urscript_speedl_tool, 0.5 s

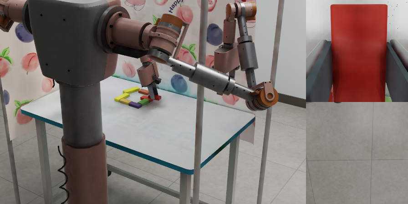R 270 690 1643, 0 100 -1, 58 1 81, 78. L 6 963 2196, 25 96 -13, -44 -1 -90, 29. Camera 1015, 0 41 91, 100 0 0

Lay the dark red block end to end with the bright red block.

speedl(in_tool([0.000, 0.000, 0.000, 0.00, 0.00, 0.00]), a=5) # right
rq_move(0) # right
speedl(in_tool([-0.109, -0.064, -0.128, -0.08, 0.00, 0.28]), a=5) # left
rq_move(181) # left
